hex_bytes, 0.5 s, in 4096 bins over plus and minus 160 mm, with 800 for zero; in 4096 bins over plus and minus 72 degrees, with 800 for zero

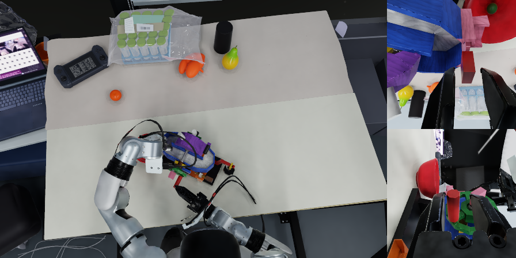R -55 934 155, -81 -1 59, 0 -100 -1, 25. L -114 881 300, 1 90 43, -100 -2 7, 23. Camera 1021, -1 93 36, 100 1 0

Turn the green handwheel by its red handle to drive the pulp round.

80680373B800800800B257E37EC6C28197E8824B4E
